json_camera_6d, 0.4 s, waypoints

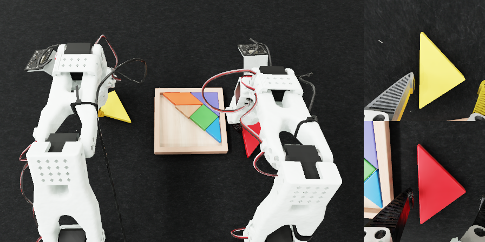R 117 10 575, -4 42 91, 99 -9 9, 59. L -131 -30 580, -4 43 90, 29 -86 42, 56. Camera 540, 3 -43 -90
{"right": {"position": [0.117, 0.010, 0.575], "rotation": [-0.124, -0.901, 0.415, 0.991, -0.094, 0.091], "gripper": 0.059}, "left": {"position": [-0.131, -0.030, 0.580], "rotation": [-0.955, -0.279, 0.096, 0.293, -0.857, 0.425], "gripper": 0.056}}

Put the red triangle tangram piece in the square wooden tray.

{"right": {"position": [0.117, 0.013, 0.583], "rotation": [-0.122, -0.892, 0.435, 0.992, -0.090, 0.092], "gripper": 0.060}, "left": {"position": [-0.131, -0.032, 0.580], "rotation": [-0.955, -0.279, 0.097, 0.293, -0.856, 0.426], "gripper": 0.057}}
